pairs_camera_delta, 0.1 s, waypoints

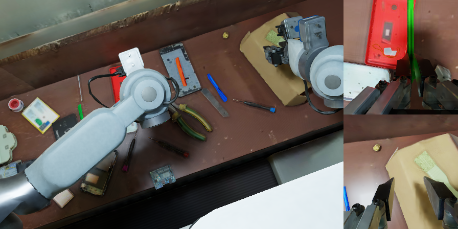R 249 -168 975, -15 -31 94, 96 -26 6, 39. L -83 -63 1016, -12 -8 99, 93 -36 8, 7. Camera 1029, 0 -24 -97

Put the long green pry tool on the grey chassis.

R: position x=+0 y=+0 z=+0 rotation rx=+0.0 ry=+0.0 rz=+0.1 grip=+1 | L: position x=+33 y=-12 z=+5 rotation rx=-0.1 ry=+0.2 rz=+2.5 grip=-5
